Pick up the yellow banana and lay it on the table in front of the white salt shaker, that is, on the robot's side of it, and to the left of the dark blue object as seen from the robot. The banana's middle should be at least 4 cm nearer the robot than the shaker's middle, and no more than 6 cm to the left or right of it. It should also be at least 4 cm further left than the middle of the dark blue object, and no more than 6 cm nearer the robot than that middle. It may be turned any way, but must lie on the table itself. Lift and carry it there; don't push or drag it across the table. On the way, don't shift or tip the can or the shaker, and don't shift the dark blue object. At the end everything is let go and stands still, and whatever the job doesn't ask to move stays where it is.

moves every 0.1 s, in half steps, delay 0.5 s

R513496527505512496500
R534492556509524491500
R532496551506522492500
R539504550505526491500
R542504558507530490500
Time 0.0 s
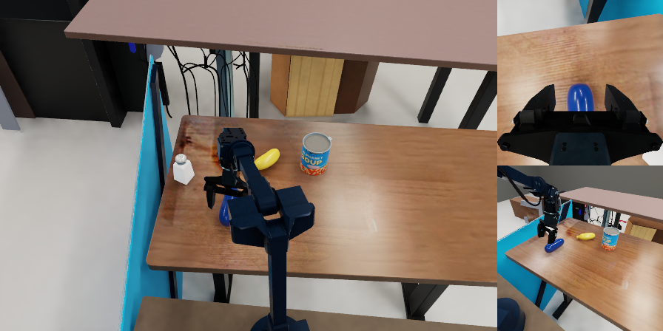C549 R493678372489597476403495523056

R538504549506524492500
R538510552506524492500
R542514563507528490500
R539512550506524492500
R540516548506524492500
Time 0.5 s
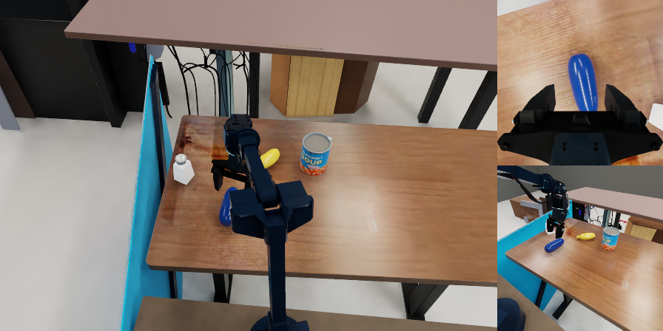C549 R498676384490599486408497540056

R543516561508530489500
R539516550506524492500
R538518545505522494500
R536516544506524492500
R535516541506520492500
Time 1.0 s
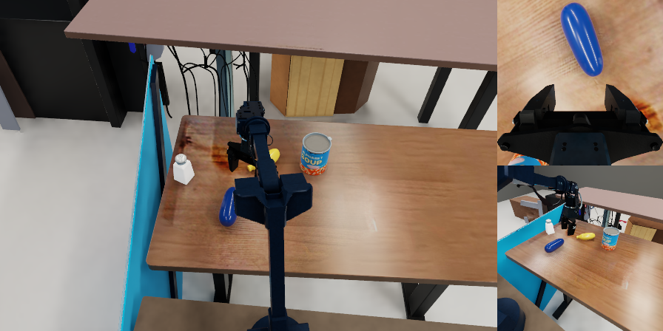C549 R504677395494600493417499556056

R531516532504516493500
R524510519503512495500
R521508516502510496500
R522508518504510497500
R525508517503510495500
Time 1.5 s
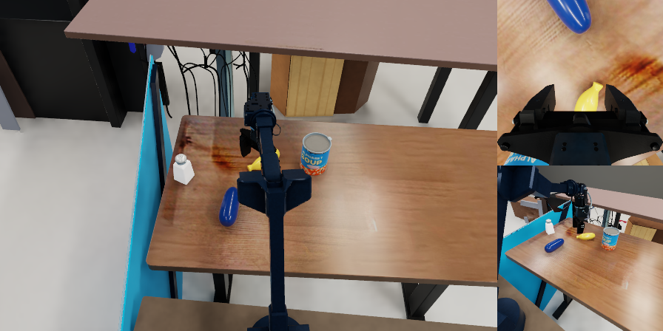C549 R509680407499600500429499570056

R524508515501510494500
R521508516502510496500
R522508514502510496500
R525508513502510496500
R520508508499508497500
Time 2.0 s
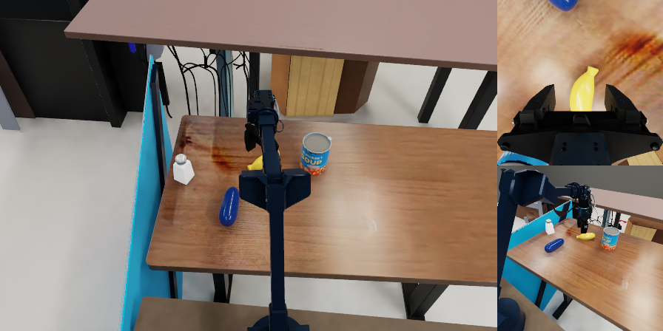C549 R511681411501600502433499575056

R517504502499506497500
R516504499
R516504499
R516502499
R516502499
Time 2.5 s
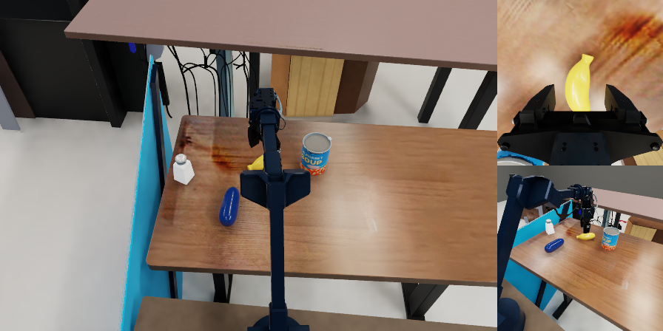C549 R513682414502600505437498578056

R512502499
R507502499
hold
hold
hold
hold
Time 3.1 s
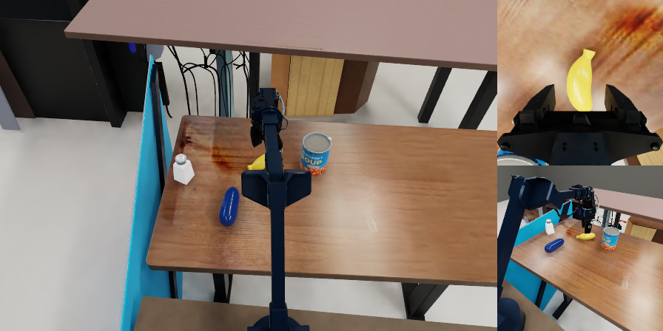C549 R514682414503600505438498579056

R500520500
R499534502
R501534503
R500520500
R499516502
R501516503
R499518502
R499518502
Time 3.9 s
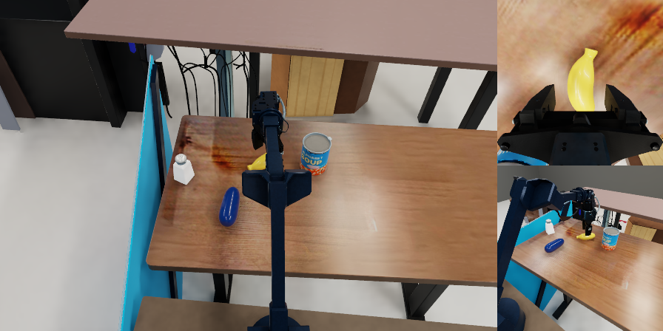C549 R515687414504600504439499579056

R499516502
R499516502
R499514502
R499508502
R499504502
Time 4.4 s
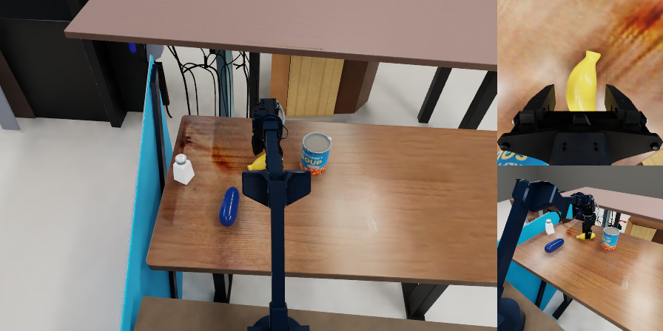C549 R515690415504600504439499579056

hold
hold
R499502502503500499460
R502502501502500501460
R500500500500500500460
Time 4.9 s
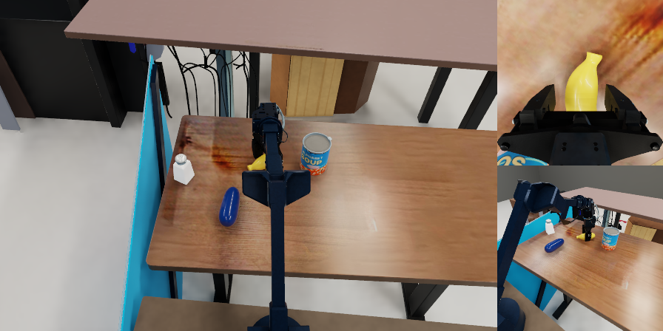C549 R515693414504600503439499579056

R499498502502500501467
R499498502502500501467
R499498502500500500467
R500474500
R498448499
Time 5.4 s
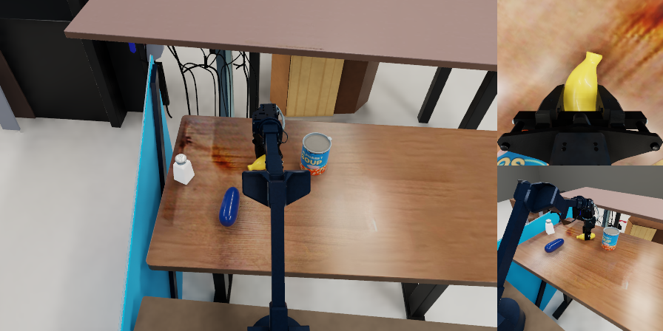C549 R515693415504600504439499579034

R478428486
R457412475
R465436481
R480472492
R491494495
R497496496
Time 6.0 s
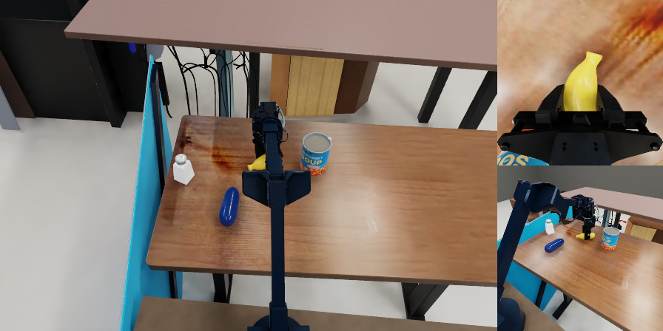C549 R515689413504600502440501580034

R497496496
R496496498
R496496498
hold
hold
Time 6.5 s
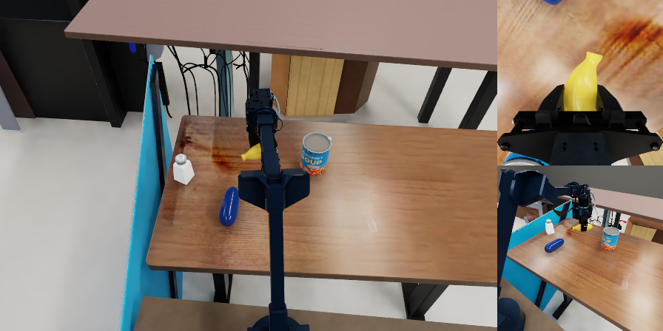C549 R511680411504600505440499580034

R485486476
R471474451
R462464444
R469470468506496501490
R463482472
R451490463
R439486457
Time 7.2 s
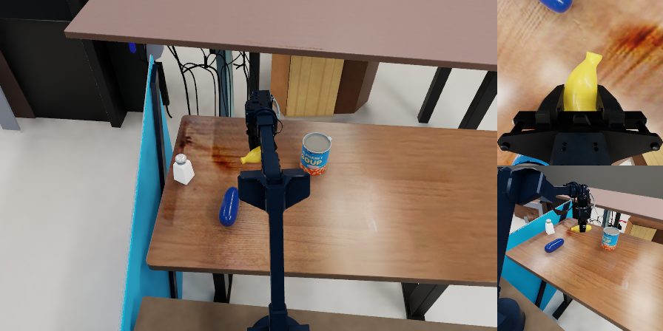C549 R510680407504600501441502581034

R453486473
R455496479
R442506472
R432508467
R448502479
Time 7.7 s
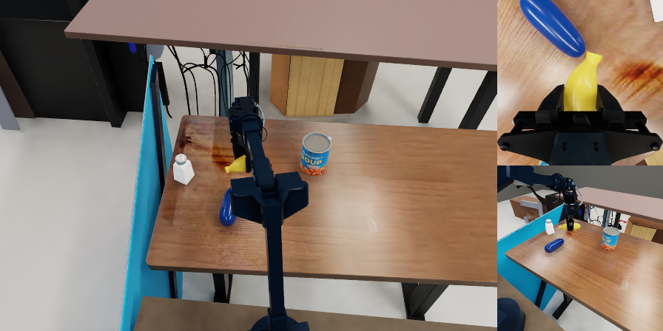C549 R499675395504600501441502581034

R452512484
R446526483
R437534478
R452526484
R467532490
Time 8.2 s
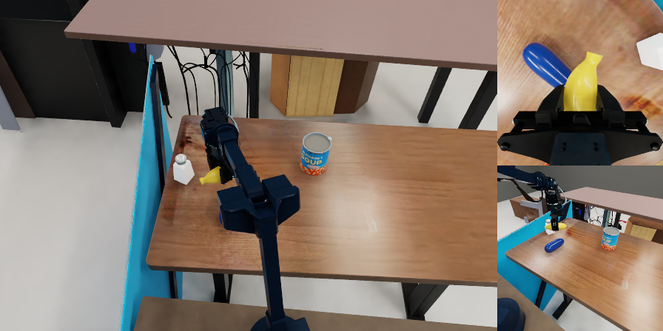C549 R486675388505600502439502579034

R471542494
R480536494
R484534496
R489534499
R493534496
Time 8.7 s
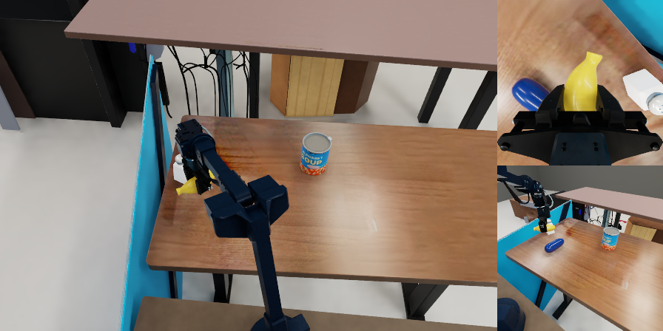C549 R475680385503600505440498580034

R493530496
R494520499
R496520500
R496522500
R496522500
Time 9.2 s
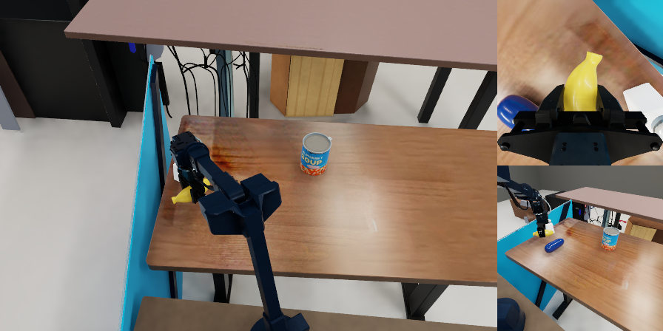C549 R473687384504600504440499580034

R496522498
R498520499
R498516499
R497510501
R497508501
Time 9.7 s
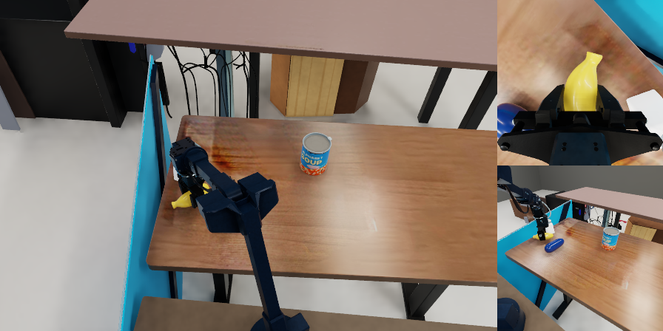C549 R472691384504600504440499580034

R497508501
R497508501
R497508501
R498504499
hold
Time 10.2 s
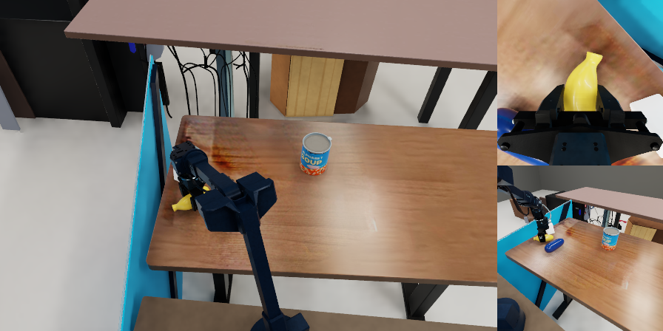C549 R472693384504600504440499580034

hold
R500502500500500500523
R500500500500500500523
R500496500500500500519
R500492500
R500458500
R500424500
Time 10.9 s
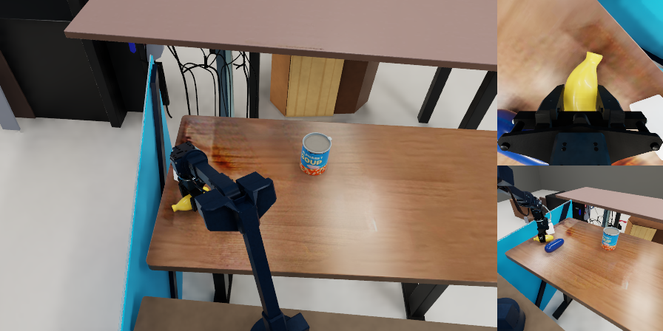C549 R472693384504600504440499580037

R506402489
R512386477
R508426484
R502468496
R501490498
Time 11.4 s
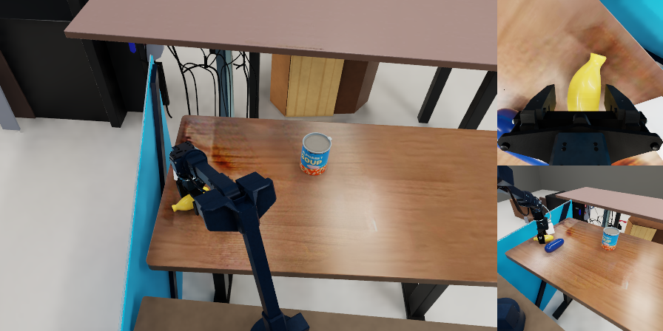C549 R472689383506600501440503580055

R501492498
R501494498
R501494498
R500494500
R501496498
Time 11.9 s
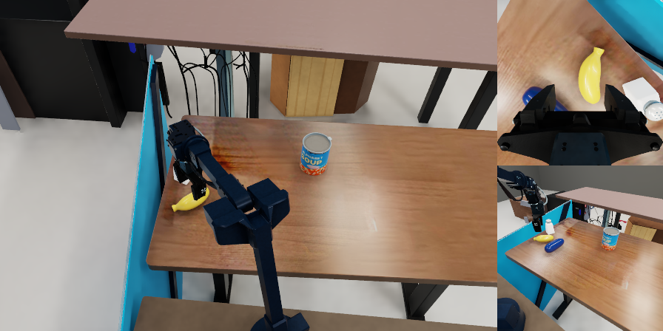C549 R474675381504600504440499580055

hold
hold
hold
hold
hold
hold
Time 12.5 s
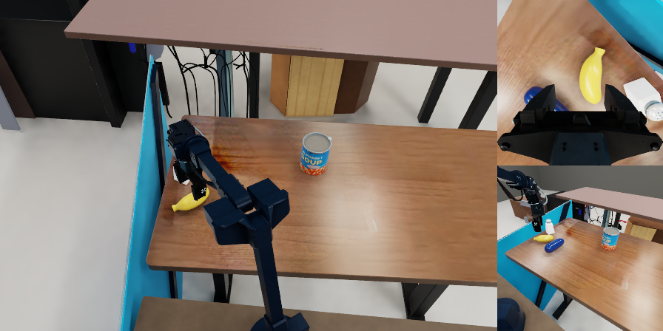C549 R474675380504600503440500580055

hold
hold
hold
hold
hold
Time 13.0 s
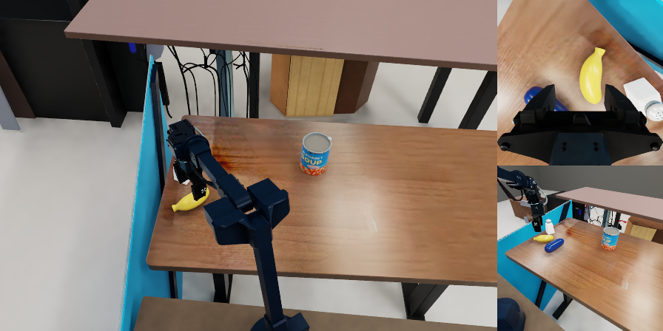C549 R474675380504600503440500580055

hold
hold
hold
hold
hold
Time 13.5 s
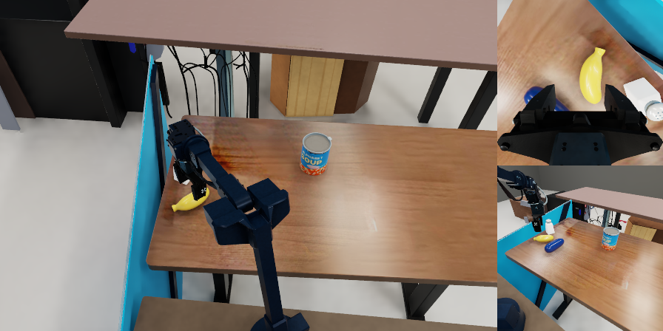C549 R474675380504600503440500580055

done
